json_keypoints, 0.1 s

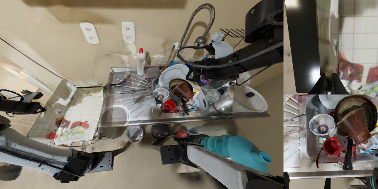R 277 -274 318, 46 1 -89, 0 -100 -1, 98. L 297 609 34, 23 2 -97, 0 -100 -2, 9. Camera 62 -10 550, 52 -7 -85, -8 -100 3
{"right": {"points": [221.7, -274.8, 424.1, 277.1, -214.5, 318.3, 277.0, -332.7, 316.9]}, "left": {"points": [269.8, 606.8, 150.9, 297.0, 595.0, 33.7, 297.0, 623.9, 34.4]}}

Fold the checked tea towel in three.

{"left": {"points": [272.2, 574.2, 151.7, 302.1, 569.5, 35.2, 301.8, 589.4, 36.0]}}
